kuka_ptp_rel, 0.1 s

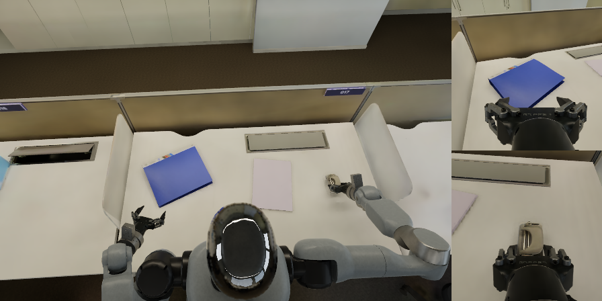R joints -44 4 -31 84 80 -16 -8, 447 -570 42, 57 5 -82, 11 -99 1, 57. L joints 128 -72 -75 -137 -29 30 32, 308 333 199, 80 -23 -55, -28 -96 -1, 102. Camera -108 33 1344, 52 -2 -85, -5 -100 0

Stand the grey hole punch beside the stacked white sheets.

R: PTP_REL {A1 0.04, A2 0.22, A3 0.07, A4 2.51, A5 1.89, A6 -0.66, A7 4.01}
R: GRIP(39.6)
